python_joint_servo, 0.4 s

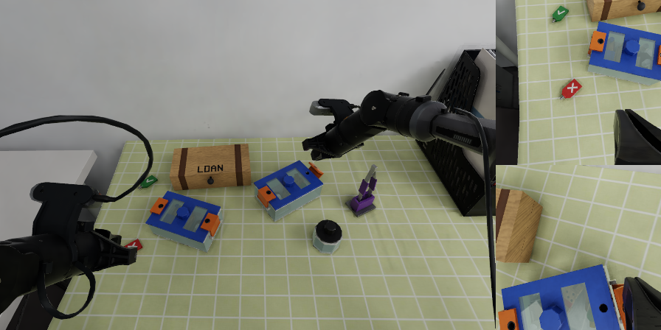R joints 17 121 -91 21 39 -10, 482 -107 85, 37 34 -86, 28 -93 -25, 0. L joints -6 50 -32 -3 42 2, 221 270 164, 57 -7 -82, -12 -99 0, 0. Camera 13 42 567, 67 2 -74, 0 -100 -3
right.servo_j([0.289, 2.109, -1.596, 0.361, 0.681, -0.170])
right.gripper.move(0.000)
left.servo_j([-0.109, 0.874, -0.562, -0.050, 0.741, 0.043])
left.gripper.move(0.000)

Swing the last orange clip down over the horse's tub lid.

right.servo_j([0.328, 2.110, -1.545, 0.357, 0.646, -0.141])
